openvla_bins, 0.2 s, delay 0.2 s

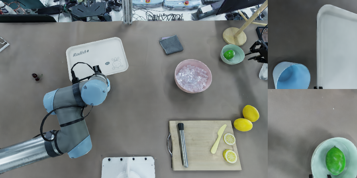R 645 -184 820, -18 9 98, -55 -83 -3, 26. L -167 -63 743, -15 -25 96, -22 -94 -28, 5. Camera 823, 0 -34 -94

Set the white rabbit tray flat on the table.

128 128 128 128 128 128 76 123 132 127 128 127 130 0
